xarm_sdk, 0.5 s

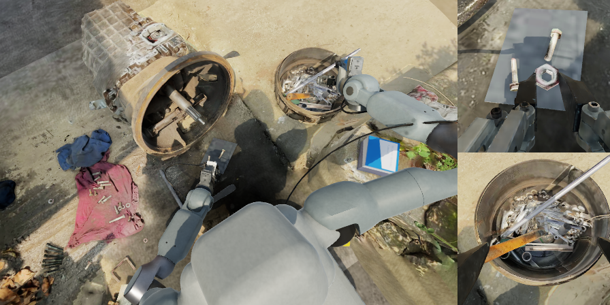R 375 -647 405, 48 -33 -81, -56 -83 1, 100. L 400 -111 84, 48 -48 -74, -71 -71 1, 21. Camera 88 10 1462, 23 -15 -96, -54 -84 0
right.set_servo_cartesian([374.6, -647.1, 405.1, 179.6, -35.9, -33.8])
right.set_gripper_position(842)
left.set_servo_cartesian([399.8, -111.4, 83.8, 179.5, -42.5, -44.6])
left.set_gripper_position(179)

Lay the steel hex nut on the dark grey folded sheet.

right.set_servo_cartesian([374.4, -647.1, 404.9, 179.6, -35.8, -33.7])
right.set_gripper_position(849)
left.set_servo_cartesian([399.4, -124.6, 32.1, 180.2, -38.4, -46.0])
left.set_gripper_position(0)
